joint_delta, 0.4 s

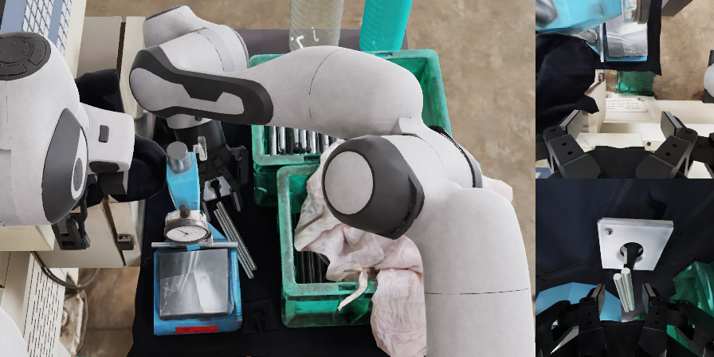R joints 4 66 42 -70 -26 81 -20, 468 79 28, -64 -24 -73, 36 -93 -1, 43. L joints 1 -40 0 -154 0 114 46, 331 236 298, -1 0 -100, -100 0 1, 85. Camera -117 4 1222, 47 0 -88, -1 -100 0

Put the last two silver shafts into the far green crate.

R497498499488495511493457
